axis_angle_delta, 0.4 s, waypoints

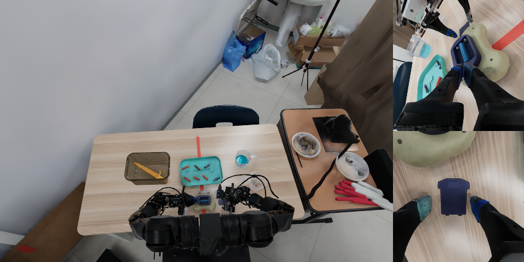R 202 -117 13, 7 36 -93, 98 -20 0, 53. L 205 31 54, 8 -94 -34, -64 21 -74, 0. Camera -109 45 1244, 53 -2 -85, -4 -100 0

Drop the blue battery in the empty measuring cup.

right position: 0.3 0.9 5.7; rotation: -0.25 0.08 0.97 1.2; gripper: 4.6
left position: -0.5 0.5 -1.0; rotation: 0.93 0.36 0.01 2.3
